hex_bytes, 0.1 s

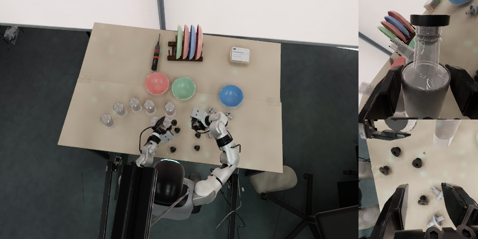R 75 1218 351, -60 80 10, 37 16 92, 42. L -58 1246 369, 48 23 85, 54 68 -49, 53. Camera 1367, 0 96 29, 100 0 0

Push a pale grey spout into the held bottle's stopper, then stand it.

76A84B7EB7BE7807D87B98207FF7FC7A48847667CF
